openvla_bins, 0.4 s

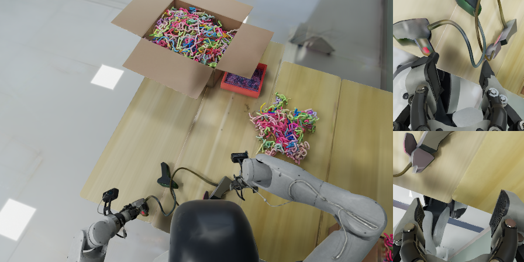R 191 238 1106, -9 44 89, 99 -4 12, 90. L -244 323 1094, 40 -11 91, 80 -43 -41, 51. Camera 1318, 1 -46 -89

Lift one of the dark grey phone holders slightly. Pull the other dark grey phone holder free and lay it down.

117 131 136 128 135 144 191 132 128 133 122 132 121 107
